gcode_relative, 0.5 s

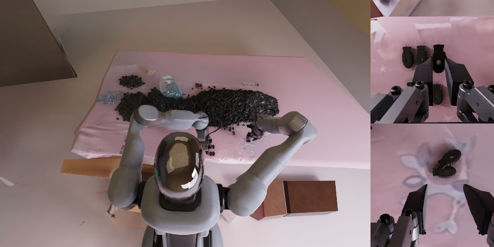R 517 -439 44, 17 2 -98, 7 -100 -1, 41. L 421 -138 37, -19 -20 -96, 4 98 -21, 15. Camera -196 -27 1273, 56 3 -83, 5 -100 0

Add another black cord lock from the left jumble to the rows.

T1 G91 G1 X-0.3 Y0.1 Z0.3 A-0.2 B0.0 C0.1 S42.3
T2 G91 G1 X-0.3 Y-4.6 Z-7.0 A0.0 B0.0 C0.1 S8.3
